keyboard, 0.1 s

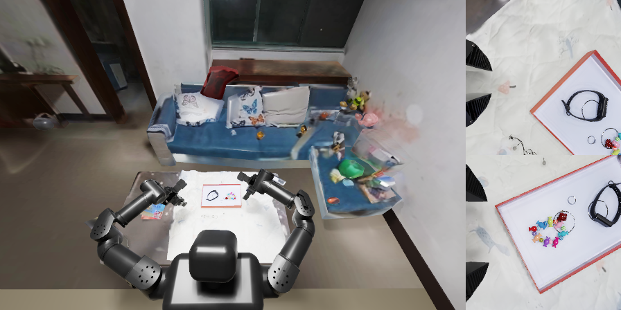R 110 1127 650, -28 95 13, 42 0 91, 68. L -315 1138 589, 26 93 27, 72 0 -70, 26. Camera 1259, 1 74 67, 100 -2 0

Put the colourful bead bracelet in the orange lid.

esc
